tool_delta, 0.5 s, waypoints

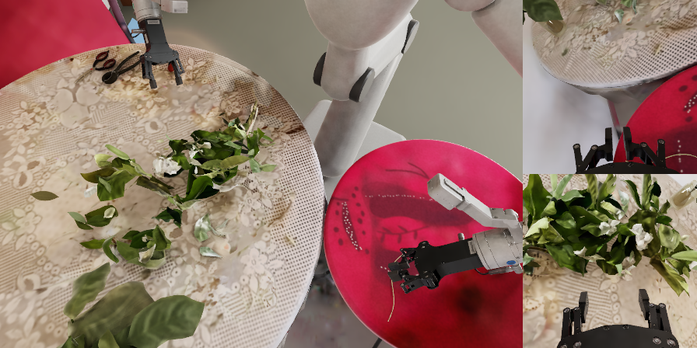R -264 610 613, 17 66 -73, -68 -46 -57, 61. L 201 652 165, -80 60 -7, 27 46 84, 13. Camera 801, -5 87 50, 100 6 0

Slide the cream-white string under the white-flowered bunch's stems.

R512445519538490442499 L462497517463489548499
